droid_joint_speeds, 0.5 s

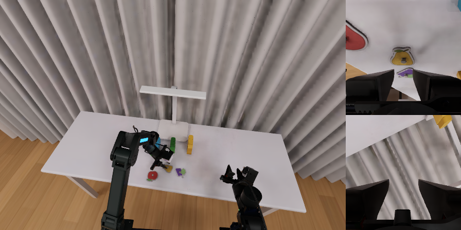R joints -2 21 8 -4 -2 24, 258 -249 230, 96 2 -29, 11 90 41, 47. L joints -12 135 83 -47 39 105, 342 72 35, -26 -60 -76, 92 -39 -1, 30. Camera -80 12 983, 65 4 -76, 7 -100 1

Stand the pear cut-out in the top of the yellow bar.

[0.00, 0.00, 0.00, 0.00, 0.00, 0.00, 0.43, 0.00, 0.08, 0.00, 0.08, -0.01, 0.00, 0.65]
